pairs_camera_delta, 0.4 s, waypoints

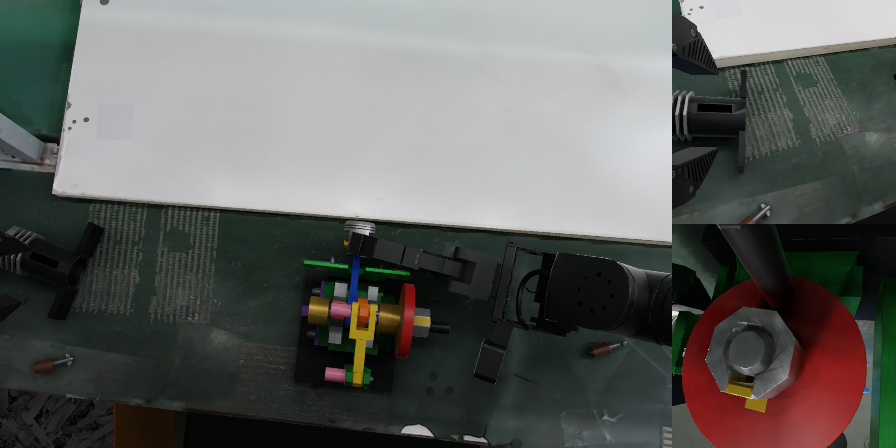R 34 28 864, -93 -24 29, -27 -12 -96, 40. L -397 61 821, 40 -13 91, -28 92 26, 69. Camera 893, 0 -19 -98

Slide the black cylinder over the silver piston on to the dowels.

R: position x=+0 y=+0 z=+0 rotation rx=+0.1 ry=+0.0 rz=+0.1 grip=-40 | L: position x=-19 y=+0 z=+17 rotation rx=+4.7 ry=-0.3 rz=+0.6 grip=+1
